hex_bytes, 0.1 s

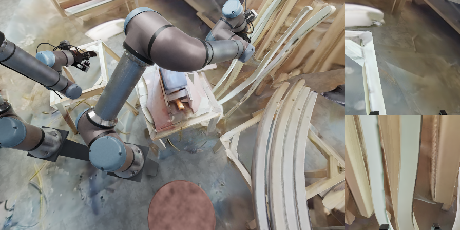R 344 734 754, 46 85 26, 41 6 -91, 47. L -592 743 735, 21 70 68, 96 -29 1, 63. Camera 1264, -9 92 38, 99 10 0

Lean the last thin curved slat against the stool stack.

800800800800800800770800800800800800800482
